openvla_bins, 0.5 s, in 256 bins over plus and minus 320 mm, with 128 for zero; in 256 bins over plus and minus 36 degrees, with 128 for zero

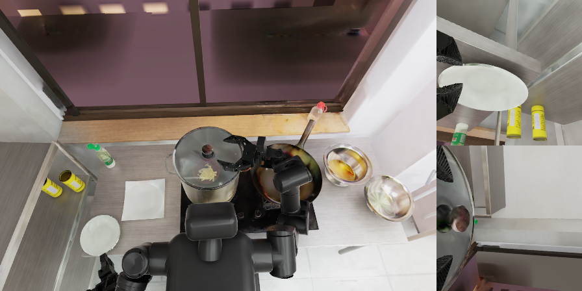R -9 18 1069, -96 -16 25, 26 -84 48, 95. L -579 576 1334, -43 -25 87, -35 -84 -42, 27. Camera 1524, -1 -51 -86

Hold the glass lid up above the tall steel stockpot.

121 128 132 127 128 128 219 128 128 128 128 128 128 75
